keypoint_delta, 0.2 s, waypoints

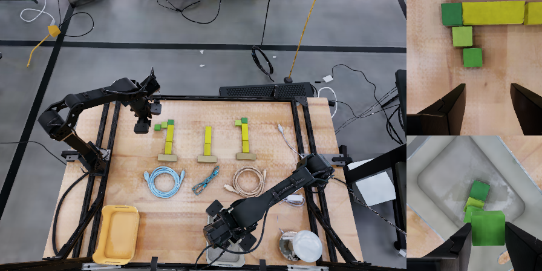R 89 920 57, -10 99 -9, -73 -2 68, 27. L -226 945 492, 14 99 -2, -1 -1 -100, 37. Camera 1043, 1 91 41, 100 -1 0

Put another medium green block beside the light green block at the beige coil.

R501492501490499509510500491 L500500500500500505500500496
